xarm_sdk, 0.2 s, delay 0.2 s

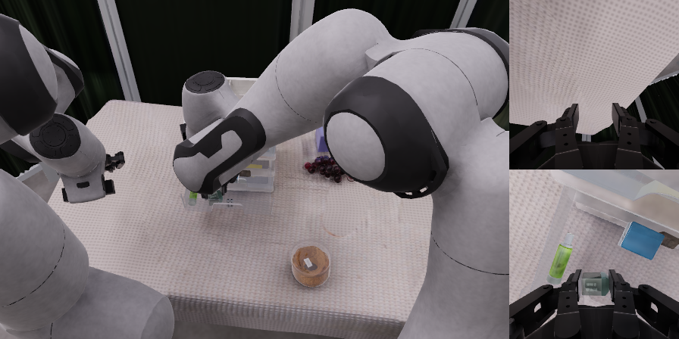R 397 151 101, 4 2 -100, 41 -91 0, 31. L 388 404 156, 50 19 -85, -34 94 0, 40. Camera -208 3 911, 64 6 -77, 10 -100 1
right.set_servo_cartesian([396.6, 150.5, 101.2, -179.8, -2.7, 24.2])
right.set_gripper_position(312)
left.set_servo_cartesian([388.4, 404.2, 155.6, 179.7, 32.2, -160.1])
left.set_gripper_position(400)

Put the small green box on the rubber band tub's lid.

right.set_servo_cartesian([397.5, 150.3, 105.8, -179.8, -2.7, 24.3])
right.set_gripper_position(3)
left.set_servo_cartesian([388.2, 404.0, 155.5, 179.7, 32.2, -160.1])
left.set_gripper_position(402)
